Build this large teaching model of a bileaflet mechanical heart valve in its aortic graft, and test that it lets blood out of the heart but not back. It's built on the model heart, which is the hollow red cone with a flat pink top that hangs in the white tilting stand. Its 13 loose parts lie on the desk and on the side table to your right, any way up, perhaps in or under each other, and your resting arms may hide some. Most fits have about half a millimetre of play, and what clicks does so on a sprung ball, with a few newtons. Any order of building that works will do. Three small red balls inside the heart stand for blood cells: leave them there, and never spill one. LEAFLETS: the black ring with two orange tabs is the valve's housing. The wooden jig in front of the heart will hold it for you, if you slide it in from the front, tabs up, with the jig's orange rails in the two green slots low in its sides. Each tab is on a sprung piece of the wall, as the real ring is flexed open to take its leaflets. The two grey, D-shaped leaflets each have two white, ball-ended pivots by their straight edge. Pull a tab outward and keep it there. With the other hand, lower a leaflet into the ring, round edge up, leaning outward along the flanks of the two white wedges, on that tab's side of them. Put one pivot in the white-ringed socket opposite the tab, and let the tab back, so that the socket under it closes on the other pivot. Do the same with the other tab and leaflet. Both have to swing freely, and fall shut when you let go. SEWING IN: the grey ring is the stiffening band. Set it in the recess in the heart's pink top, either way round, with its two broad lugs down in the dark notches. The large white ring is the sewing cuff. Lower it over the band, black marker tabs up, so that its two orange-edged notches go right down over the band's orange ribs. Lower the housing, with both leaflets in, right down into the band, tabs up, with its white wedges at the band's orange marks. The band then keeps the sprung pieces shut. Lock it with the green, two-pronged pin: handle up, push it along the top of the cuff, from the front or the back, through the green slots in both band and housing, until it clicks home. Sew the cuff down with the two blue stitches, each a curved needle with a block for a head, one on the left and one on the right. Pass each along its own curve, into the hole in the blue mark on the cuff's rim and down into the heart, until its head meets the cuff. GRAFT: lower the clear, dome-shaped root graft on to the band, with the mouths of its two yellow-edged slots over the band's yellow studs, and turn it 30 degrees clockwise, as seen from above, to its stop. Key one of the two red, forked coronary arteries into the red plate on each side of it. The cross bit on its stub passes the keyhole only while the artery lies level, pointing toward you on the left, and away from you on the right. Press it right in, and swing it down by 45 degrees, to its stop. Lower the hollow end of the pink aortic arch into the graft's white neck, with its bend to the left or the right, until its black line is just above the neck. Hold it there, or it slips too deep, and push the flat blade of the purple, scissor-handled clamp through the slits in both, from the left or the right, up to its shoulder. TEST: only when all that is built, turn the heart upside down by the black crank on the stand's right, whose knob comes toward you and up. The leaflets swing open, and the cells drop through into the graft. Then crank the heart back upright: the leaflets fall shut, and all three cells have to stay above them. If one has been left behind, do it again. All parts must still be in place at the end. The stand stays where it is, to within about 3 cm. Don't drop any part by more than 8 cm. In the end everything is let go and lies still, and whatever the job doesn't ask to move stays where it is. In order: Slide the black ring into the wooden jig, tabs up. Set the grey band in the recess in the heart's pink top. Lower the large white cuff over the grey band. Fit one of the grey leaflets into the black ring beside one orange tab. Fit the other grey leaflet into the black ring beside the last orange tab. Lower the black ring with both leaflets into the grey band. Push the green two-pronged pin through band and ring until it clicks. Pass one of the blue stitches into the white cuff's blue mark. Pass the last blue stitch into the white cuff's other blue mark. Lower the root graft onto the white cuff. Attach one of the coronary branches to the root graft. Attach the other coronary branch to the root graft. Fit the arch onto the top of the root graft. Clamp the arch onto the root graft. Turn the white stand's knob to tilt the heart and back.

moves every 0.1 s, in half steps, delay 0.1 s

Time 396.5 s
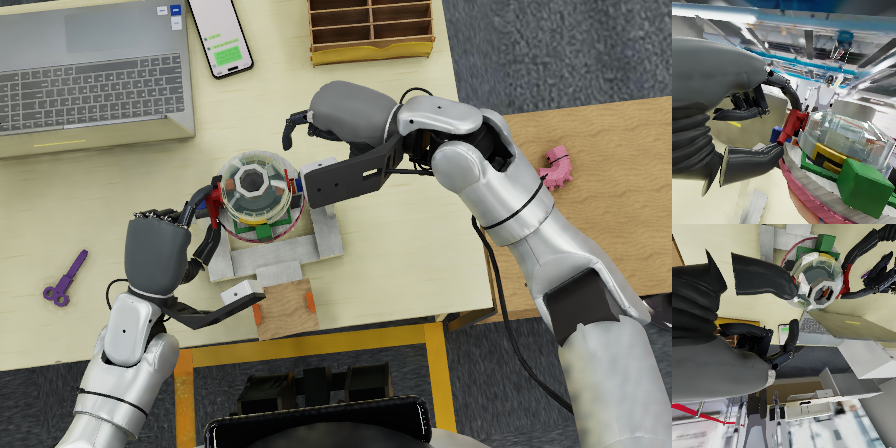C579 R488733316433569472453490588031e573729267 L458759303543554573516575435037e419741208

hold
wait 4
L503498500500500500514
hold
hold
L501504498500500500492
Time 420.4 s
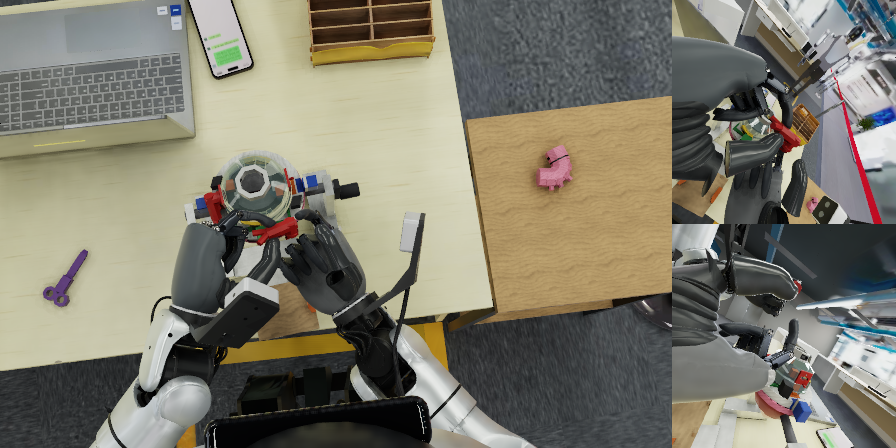C579 R493735296448424538451563560030e558747213 L482724290583533545538526411008e419741202

R500504503
R502504504
R502504504
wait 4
R502496501502500497500e503500502
R503486502512500491500e511502511
R506470505528496484500e523504526
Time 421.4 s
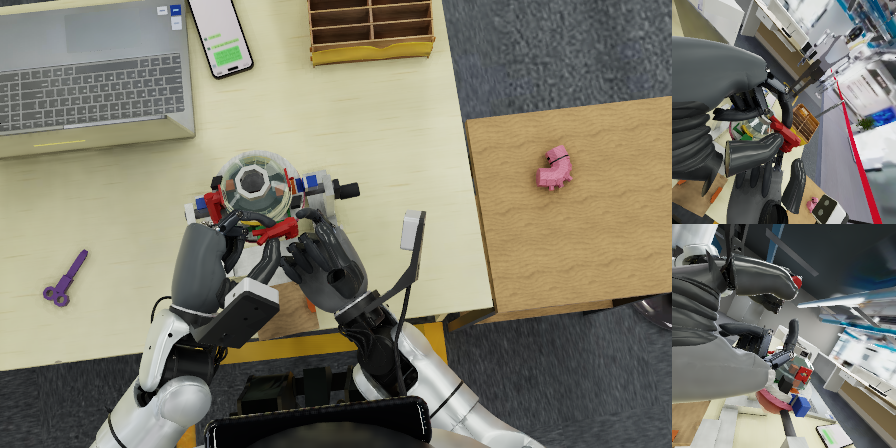C579 R493735296446425537453564561030e560747215 L482724290583533545538526411008e419741202

R508456506541494476500e535504543
R511448506553494468500e546500554
R510444500562492463500e556496564
R512446497569492457500e563490572
R514452495575492452500e568482579
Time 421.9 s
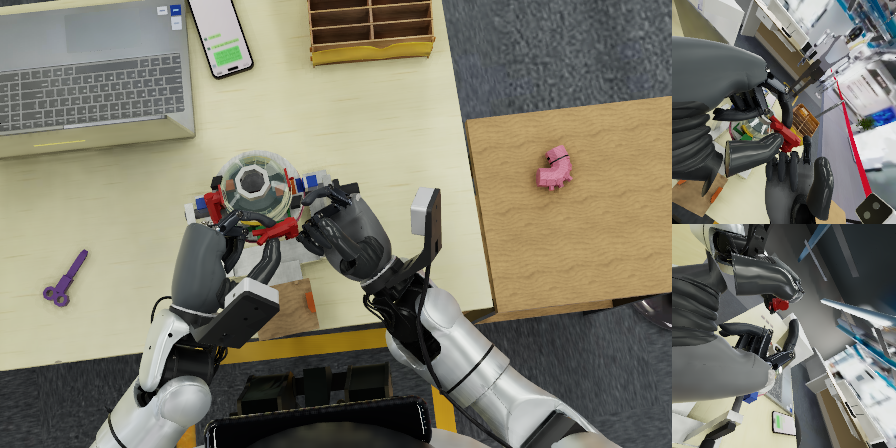C579 R495724297425434502465543583030e571747227 L482724290583533545538526411008e419741202

R518460496579492448500e571472581
R521470499582492445500e577462580
R528482504581494442500e576452578
R535494510580496441500e577442570
R544502519577500441500e574436561
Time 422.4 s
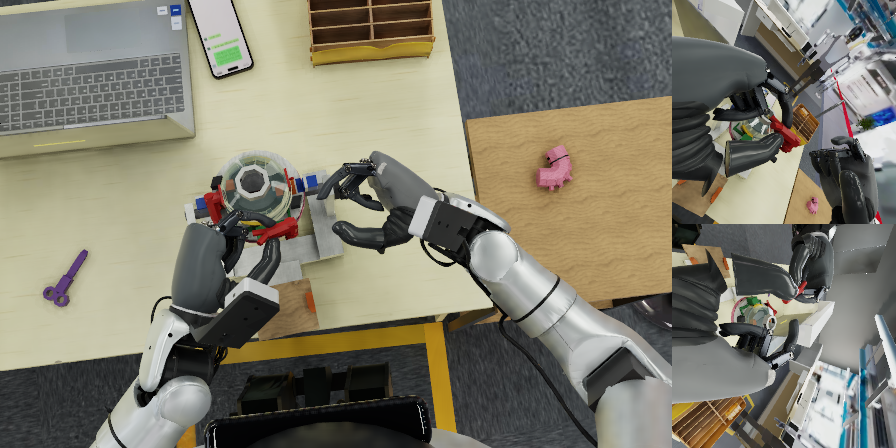C579 R500717296406493467468492594030e589738246 L482724290583533545538526411008e419741202

R553506529573502440500e572432551
R560506537567504441500e565432541
R565504543560506446500e559434531
R565500543551506451500e552438521
R562498541543508458500e543444513
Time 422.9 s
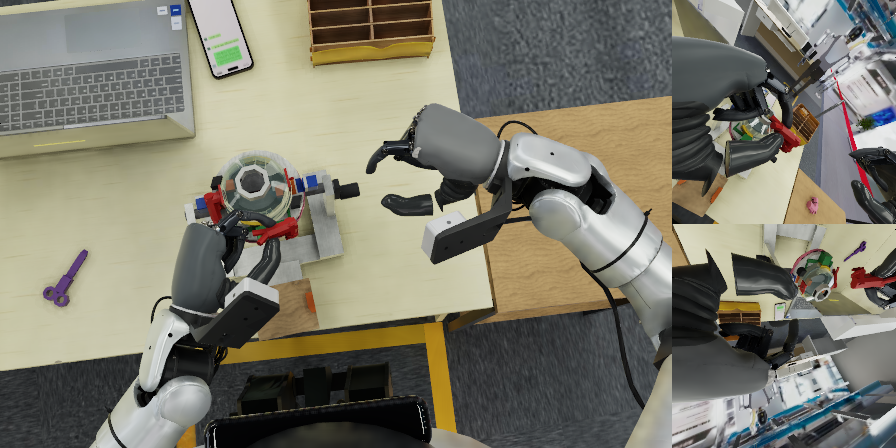C579 R515720305419557486456457579030e606722257 L482724290583533545538526411008e419741202

R554494535534508466500e535454507
R541494525525506474500e525466504
R524496514515502484500e513480503
R508500503505500494500e504494501
hold
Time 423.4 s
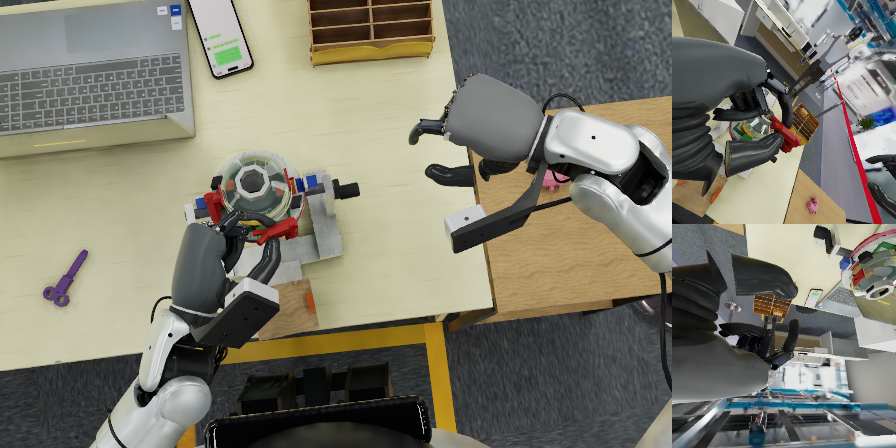C579 R525719312435576506449450570030e613713259 L482724290583533545538526411008e418741203

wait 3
R490504497500500500505 L492490504496506505495
R482506496500500500505 L484480510491512508495
R466510491497498500511 L479476517490524515495
R453514489497500500510 L486482517487538523495
R436516485499500502517 L491498521485544526495
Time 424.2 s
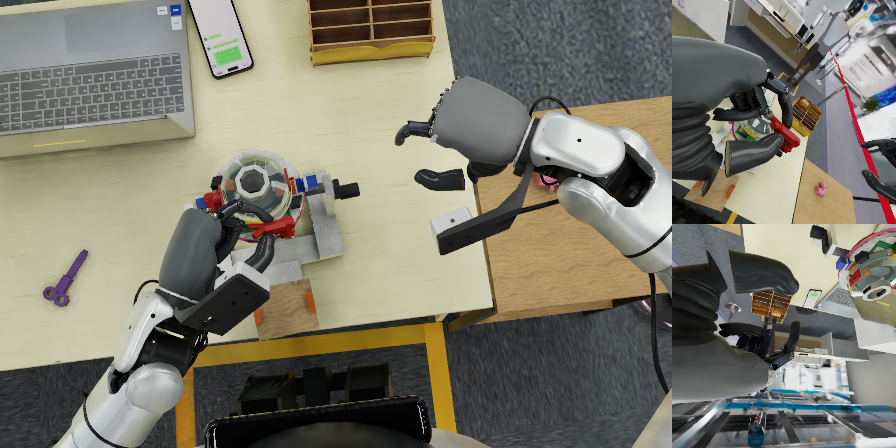C579 R521720312435576506449451571039e610715260 L481723291586543528522519404008e413740209

R425518479497498500514 L497512523483548525495e459476588
R417516473497496500519 L498522529476550521495e471470592
R415510472500498500515 L498520532472548516495
R424504471502498501514 L492512537470544515495
R433500473502498501509 L488506539466544514495
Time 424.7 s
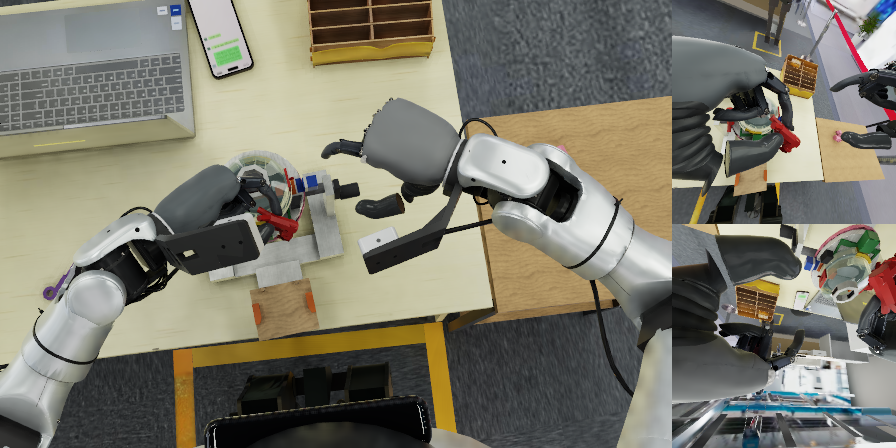C579 R502724307436576506449452572065e599721264 L481729295578557475474494404008e404733231

R443500476502498501505 L487498536469538517495
R449498475 L492492529474534517495
R460496479 L496490518481528518495
R468496483 L497490513486522517495
R476498489 L499492507492516514495e495452545
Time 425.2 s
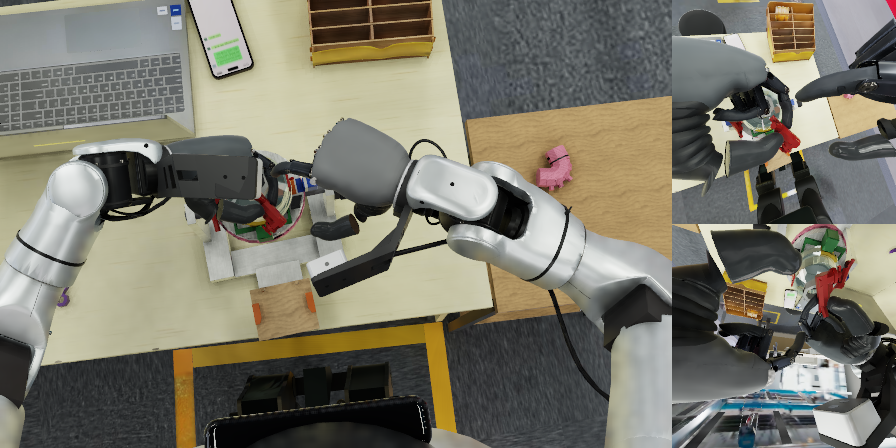C579 R489724302435576506449451571070e589725266 L479730299555555437448464422008e404720251

R482498491 L501494506497510510495e487458536
R491498495 L493494512502502507495
R497498498 L495494509
L498498503
hold
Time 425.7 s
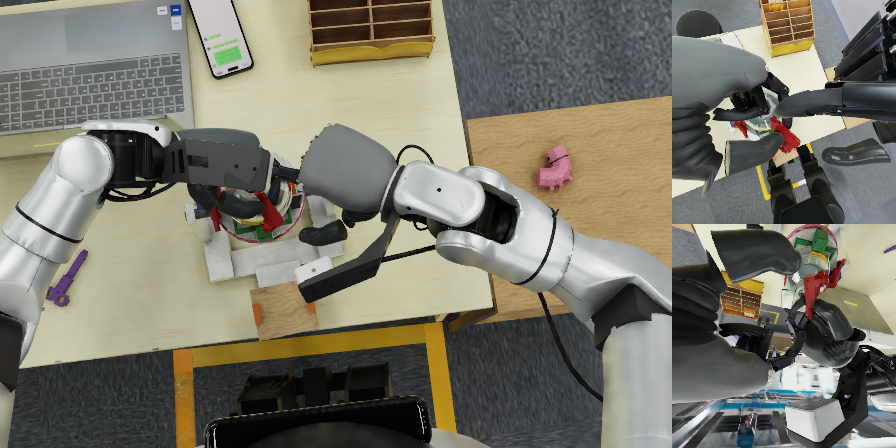C579 R487724300435576506449451571070e587726267 L479730300547557432446458427008e403714257

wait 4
R490514500
R483526499499502502500
R480532500
R481530498496502502500
R484524500497502500494
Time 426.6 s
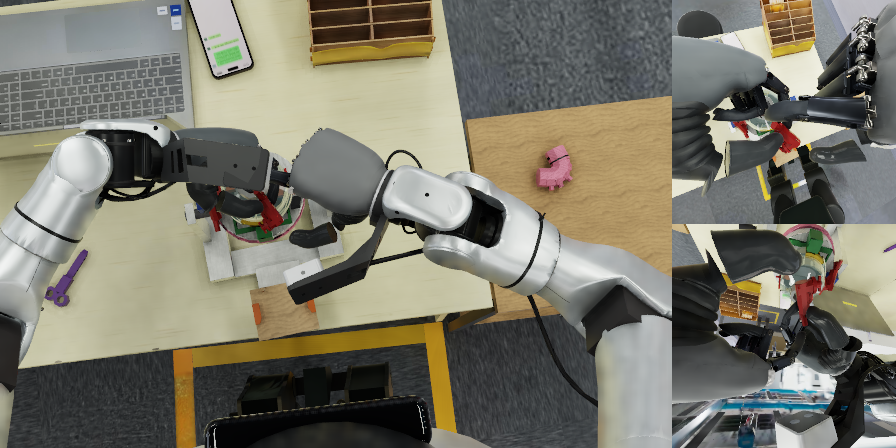C579 R483728300434575506450450571071e584728266 L479730300547557433446458427008e403714257

R487520500498502499494
R493512499
R498506499
hold
hold
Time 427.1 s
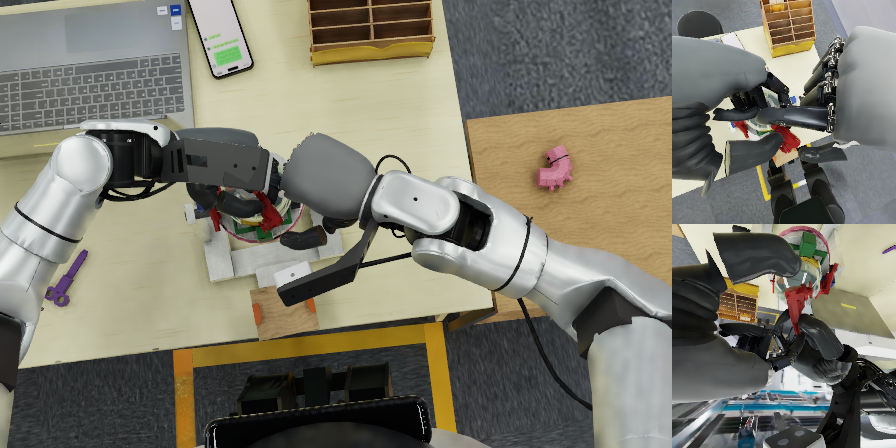C579 R481731300435575506451451572068e582729266 L479730300547557433446458427008e403714257

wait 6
R500502503
R502502504
hold
hold
hold
hold
R500500500500500500460
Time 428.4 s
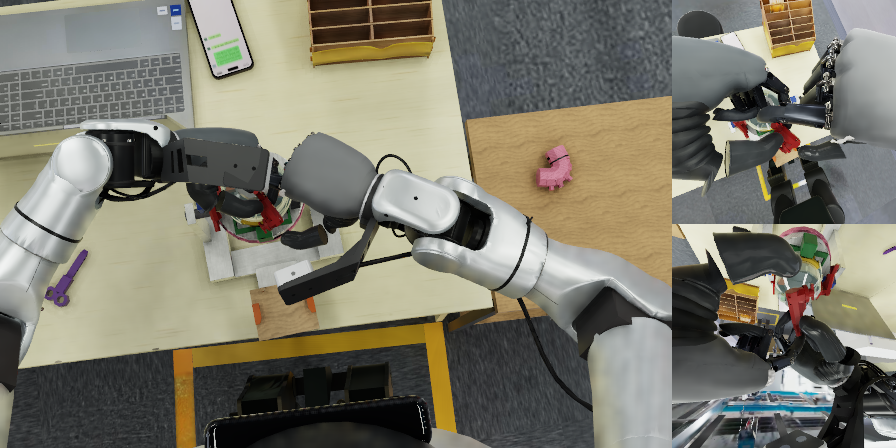C579 R481731300435576506451451572068e582729265 L479730300547557433446458427008e403714257

R500500500500500500460
R500500500500500500460
R500500500500498500460
R500500500500498500460
hold
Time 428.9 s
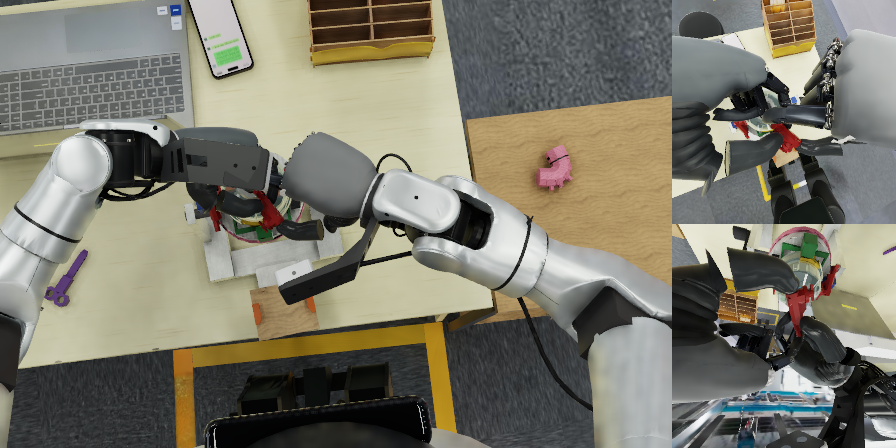C579 R481731300435575506450451572046e582729265 L478730300547557433446458427008e403714257

hold
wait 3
R500500500497502500490
R500500500497504500490
R500500500496506502490
R500498500496506502490
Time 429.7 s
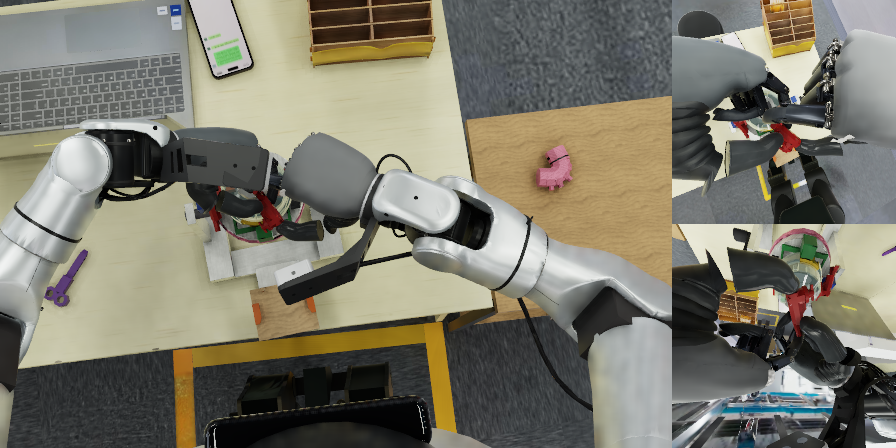C579 R481732300435576506451452573046e582729265 L478730300547557433446458427008e403714257

hold
hold
hold
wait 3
L500500500500500500509
hold
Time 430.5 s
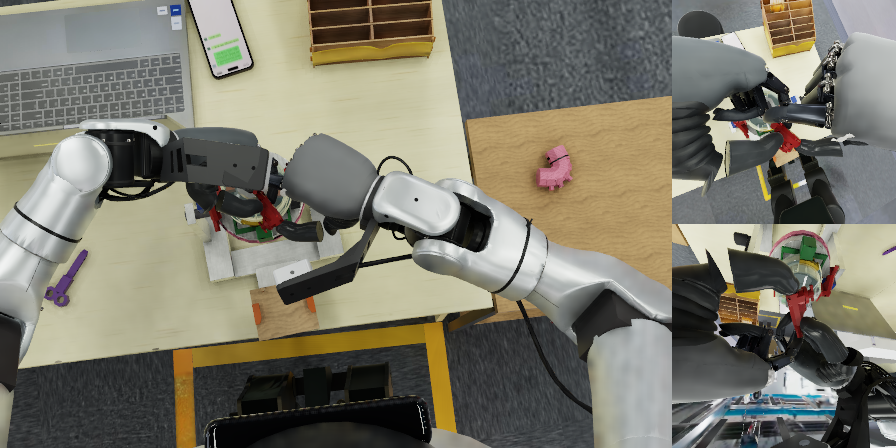C579 R481732300435576506452453574045e582729265 L478730300547557433446458427008e403714257

hold
hold
hold
L500500500500500500514
hold
L500500500500500500496
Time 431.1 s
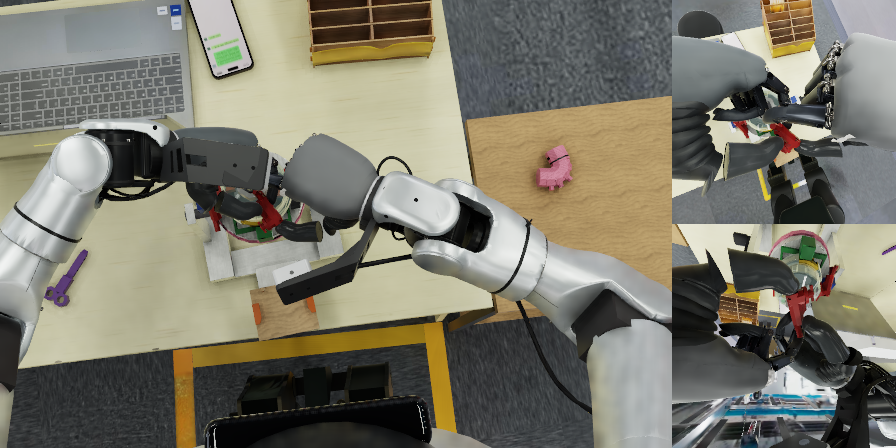C579 R481731300435575506452453574045e582729265 L478730300547557433446458427015e403714257

L500500500500500500491
hold
R503504502
R503504502
R503504502
R503504502 L500502500500500500505
R503504502 L500502500500500500505
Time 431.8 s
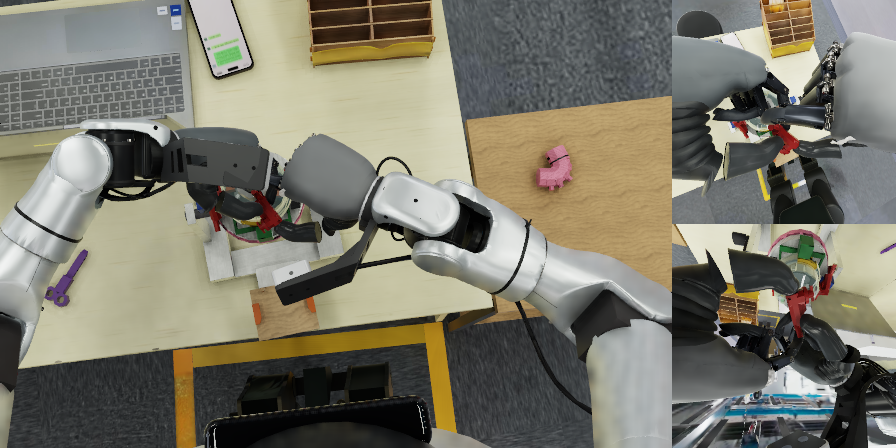C579 R481731300434575506453453574045e582730265 L479730300547557433446458427011e403714257

R503504502
R502504504
R502502504
R503502502
R503504502 L500502500500500500506
R503504502 L500502500500500500506
R502502504
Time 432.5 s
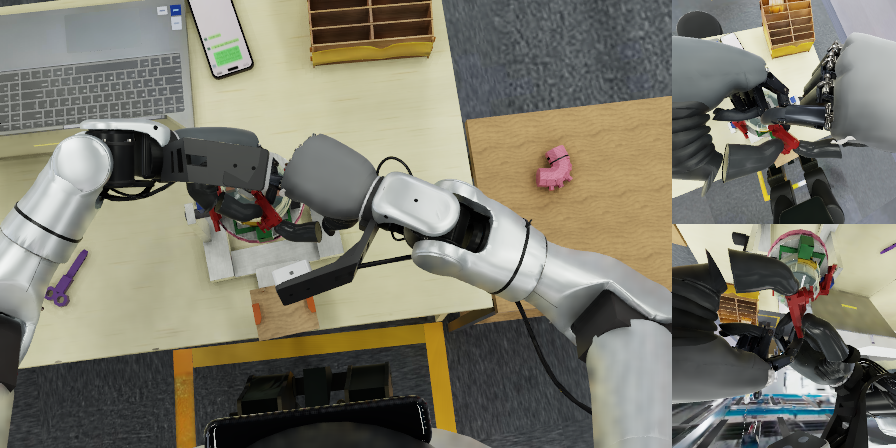C579 R481731300434575506453453574044e582730265 L479730300547557433446459427015e403714257

R502502504
R500502497498500499478
R502502501
R501504498
R501504498
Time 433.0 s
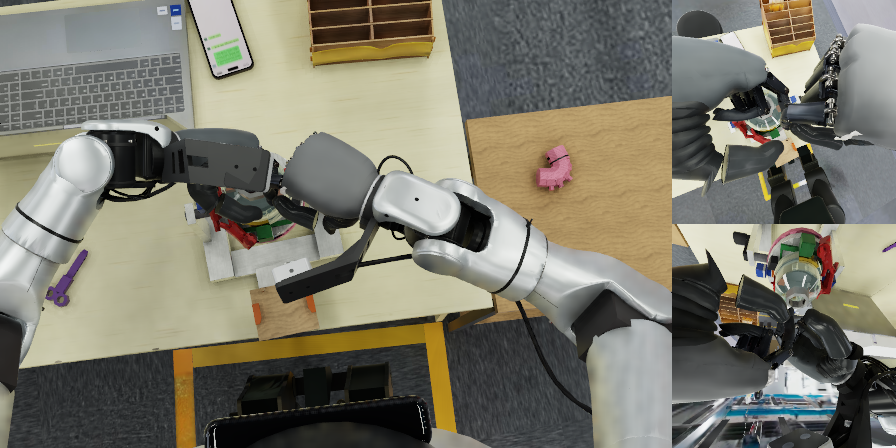C579 R481731300434575506453453575000e582729265 L479730300547557433446458427017e403714257

hold
hold
hold
hold
hold
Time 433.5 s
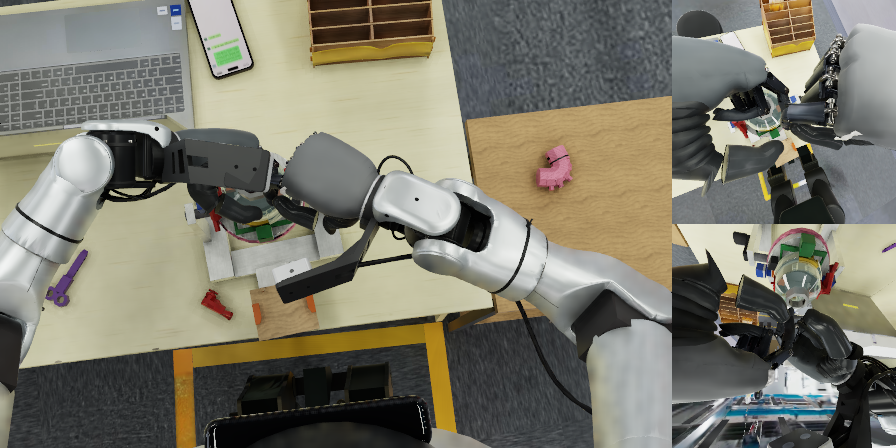C579 R481731300434575506453453575000e582729265 L479730300547557433446458427017e403714257

hold
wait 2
R503502500 L498496503
R504498498 L496494505
R508496499 L494492508
R510494500 L493490512e485474513
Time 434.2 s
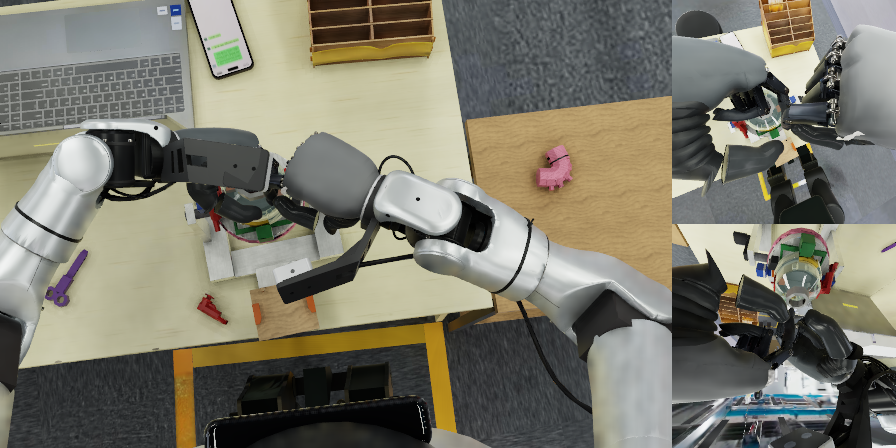C579 R482730300434575506453453575000e583729265 L478729300547557432446458427017e403713257

R514488498 L489488517e482468519
R516480500 L481482524
R520472498 L480484525
R521468496 L480486525
R520472498 L483486525
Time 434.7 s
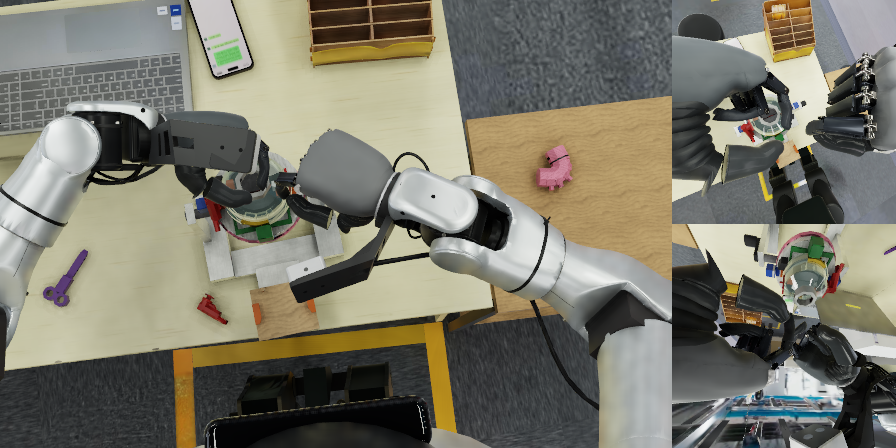C579 R487726300435576506453454575000e586728265 L475725305548556432445459427017e401707261

R515474497 L487488520e492468517
R507484498 L494494511e493476512
R501490498 L491496511
R497494498 L496502505
R497494498 L498504503
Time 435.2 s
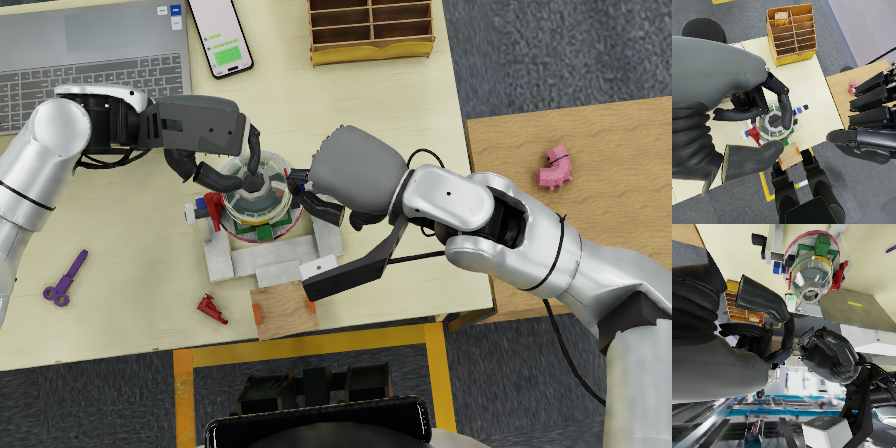C579 R489724300435576506453454575000e589727265 L474723307547556432445459427017e400703263

R498496496 L499504502
R498496496 L499504502
R497496498 L499504502
hold
hold
hold
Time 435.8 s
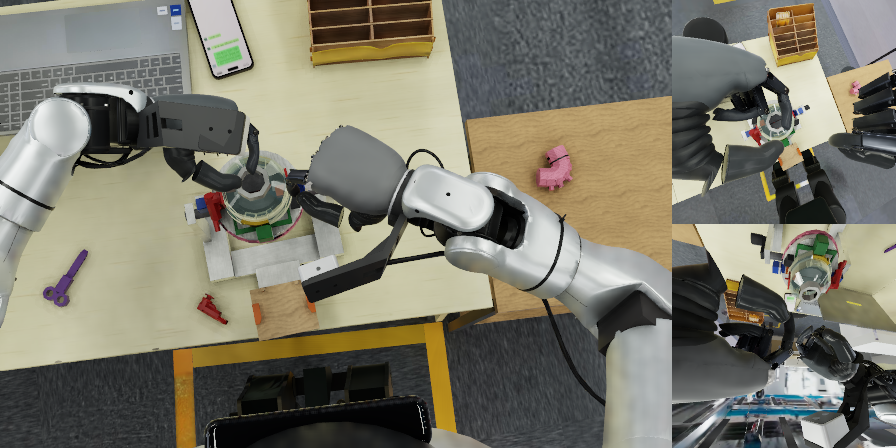C579 R489723300435576506453454575000e588727265 L473723308547557433446458427017e399703263

hold
R496504489493498505514 L487508500500498503500
R490508480484496510507 L473516502502498504500
R484516462470492519506 L447534499507496508500
R480520451460490525500 L428546494509494512500
R480522448454492530510 L415562482510494516505
R481518450448494533510 L412570469511498519505
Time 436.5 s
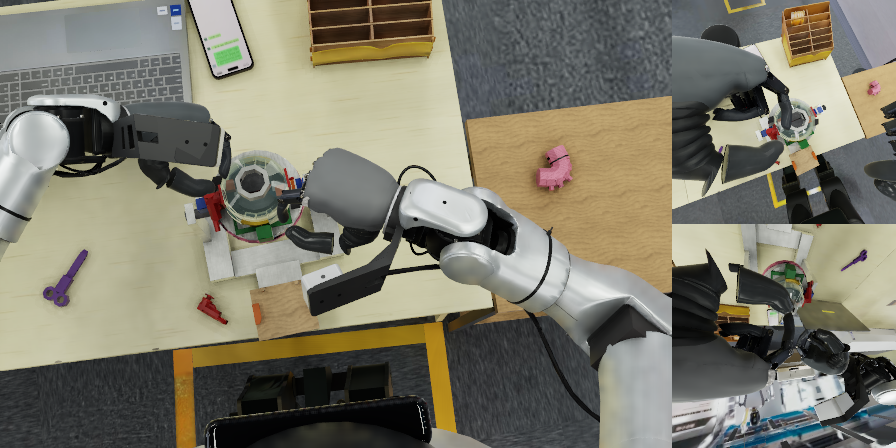C579 R485725291423562485455464582009e586732259 L463730307545564438451460423017e392705259

R486516456448498533514 L420580453509502525506e436508452
R488514463448500533511 L430582443509504527505e441506452
R495516471448502533514 L449580435513508528507
R499516476448506533511 L464584426515510530506
R502520484447510532514 L486588420518510532508
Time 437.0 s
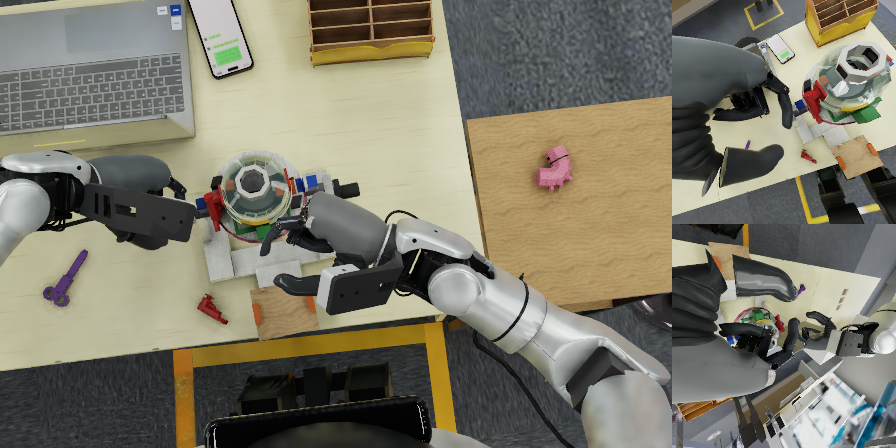C579 R482726282409522464461491592029e582741245 L447750295525580445457459420024e380708247

R504524488448512530511 L500588422522508533506
R511530493449514529513 L525590433529500531509
R514534495447516529510 L539594444536494528507
R520544498446520526506 L551598454540496521505
R522552497447524525500 L556598465539500515500e559578444
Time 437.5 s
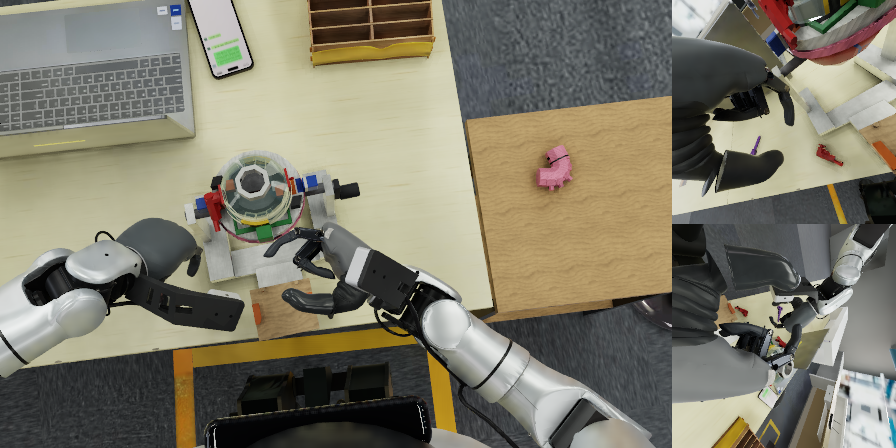C579 R485732280405480476471525592046e578746228 L449774281497596473468473409034e379718237

R524556496451524520500 L541590471531510512500e554566448
R522558494456522517500 L535588462523518510500
R521552493465518513500 L519570466517520508500
R517546491470516509500 L510552477512522507500
R513534493478512506500 L501536486511516506500e515518474
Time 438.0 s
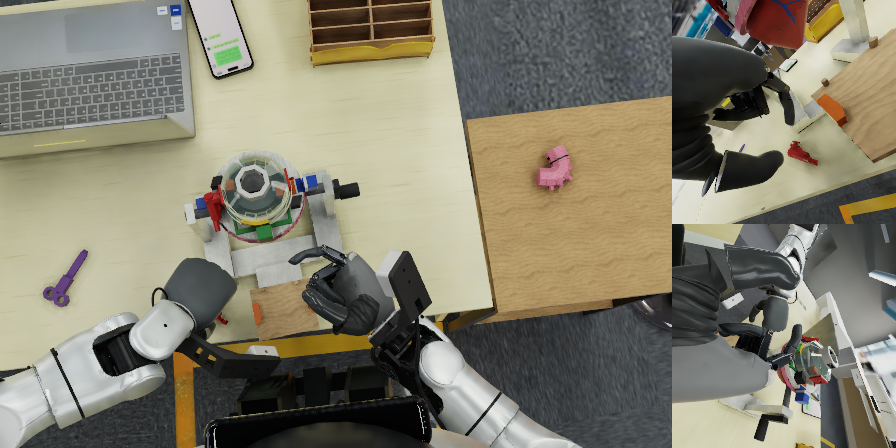C579 R491745280409460508482557580047e573747211 L456796274484599502456495411035e389729228

R509526495485508503500 L502524491508510503500e516520467
R505514497492504501500 L505520481
R501508498 L504508488
R501504498
hold
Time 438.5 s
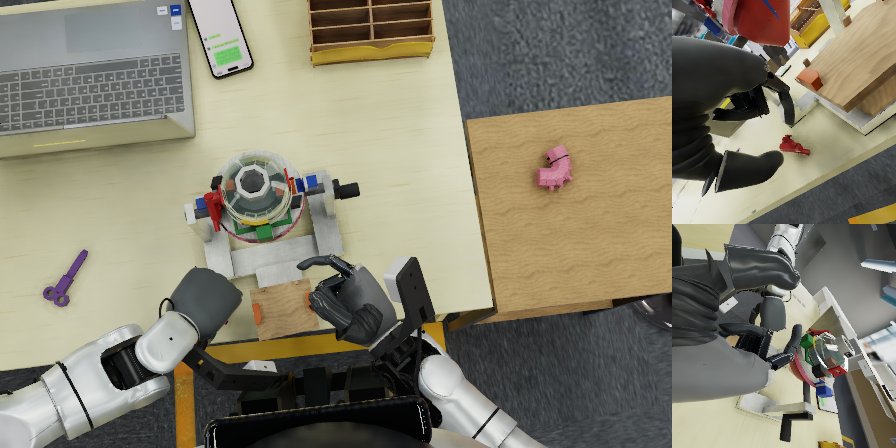C579 R492748279410459514484562577047e572747207 L456799273482598506452497412035e391732224

hold
L497512500500498500496
L492524504499494502500
L489530504499492502500
L492528504499492502500e524518473
L494524501e523518470
L504526485
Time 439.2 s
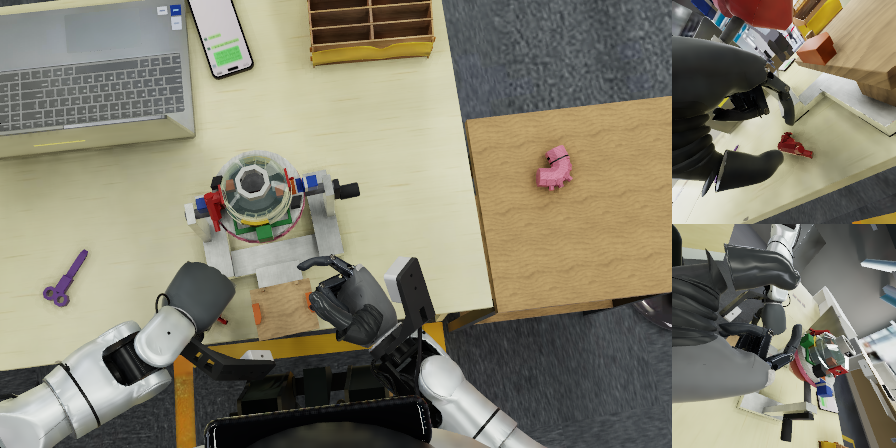C579 R493748279410459514484562577047e572746207 L453804276480598506456497410034e394733223

L503518492498500499493
L499512502500500500493
L498508499
hold
hold
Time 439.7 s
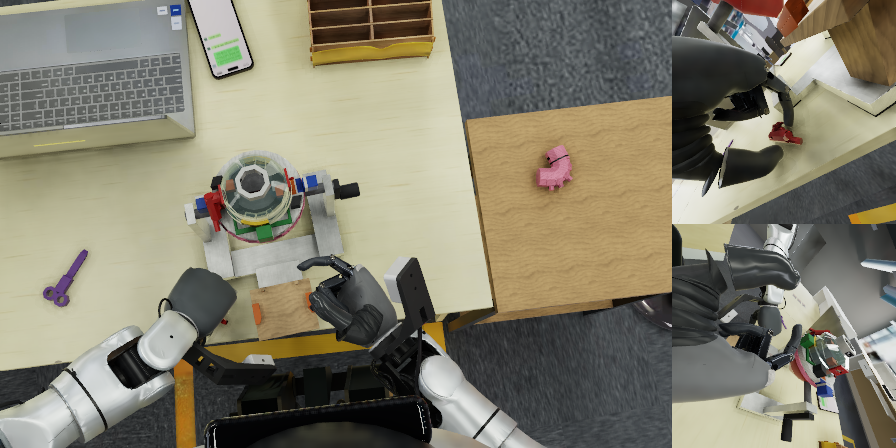C579 R493749279410459514484562577047e572746207 L453808274480598504456495410026e396735221

hold
L503502500
hold
L500502500
L500504500
L500504500
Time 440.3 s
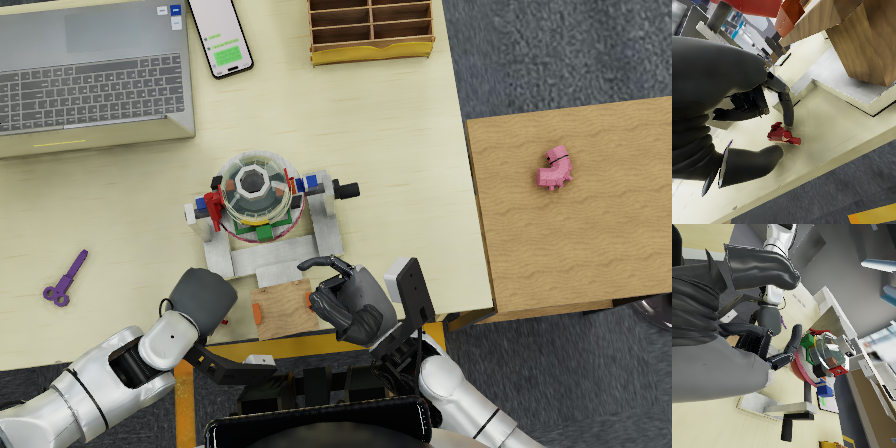C579 R493749279410459514484562577047e573746207 L453808274481598505456496410026e397735221

L500504500e507506491
Le507506491
L502506494
L502506497
L500500500
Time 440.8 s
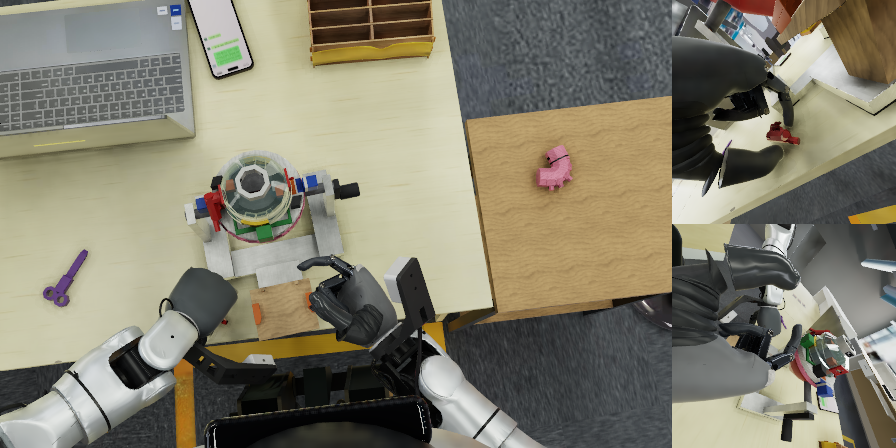C579 R493749279410459514484562577047e573746207 L453809275481598505456496410026e398736220

L500500500
hold
hold
L500502500500500500475
L500502500500500500475
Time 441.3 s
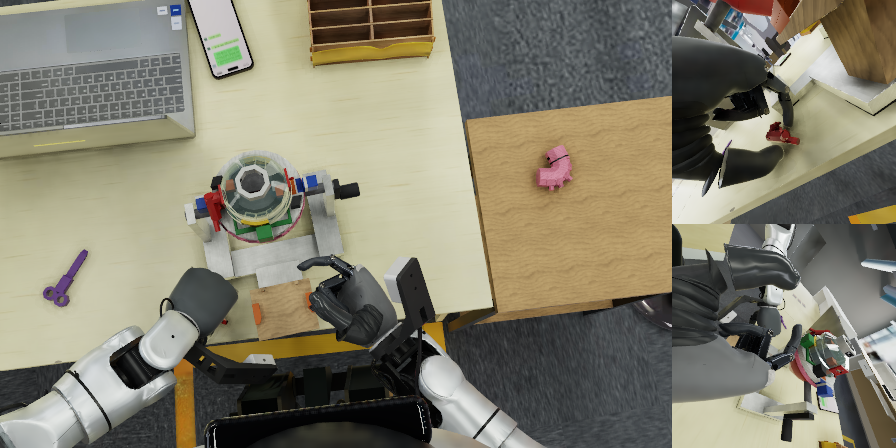C579 R493749279410459514484562577047e573746207 L454809275481598505456496410018e398736220

L500502500500500500492
L500502500500500500493
L500502500500500500493
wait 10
L498488499
L498474499
L497462500
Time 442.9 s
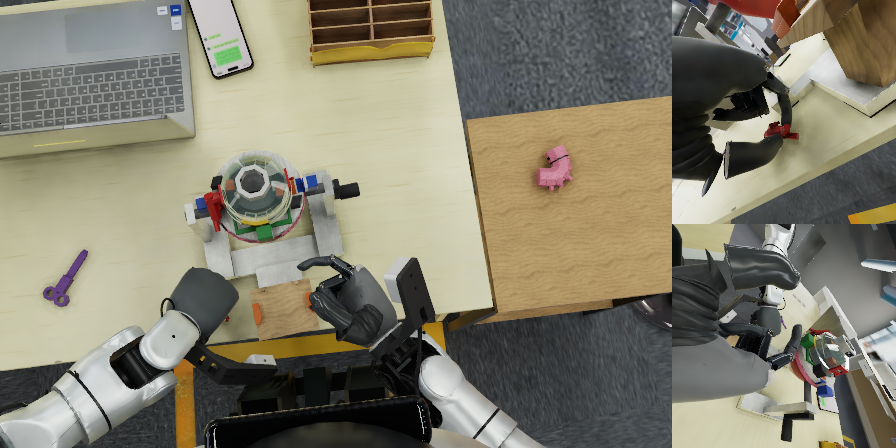C579 R493749279410459514484562577047e573746207 L454807274481598505456496410010e397735220

L494460501
L494468501
L496476502
L496486502
L497494500
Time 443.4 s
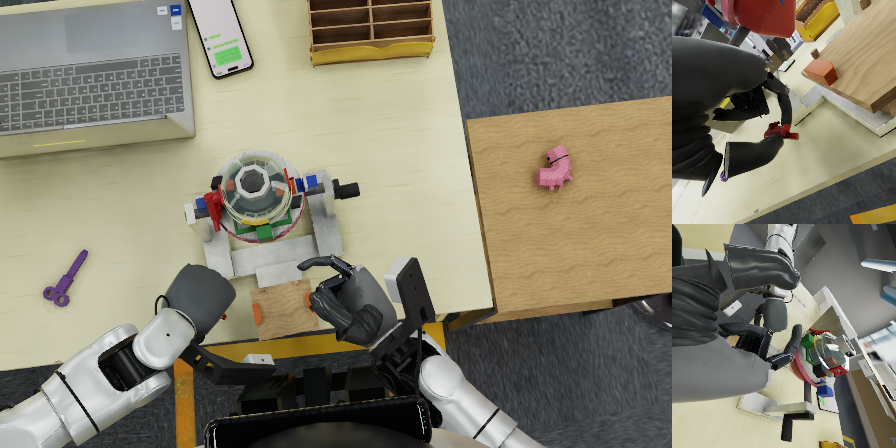C579 R493749279410459514484562577047e573746207 L454799274481598505456496410010e393734219

hold
hold
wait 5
R499496502503500500500 L503482505499498492493
R498492503504500498500 L505464509498498486493
R493484505508500496500 L509432515498500473493
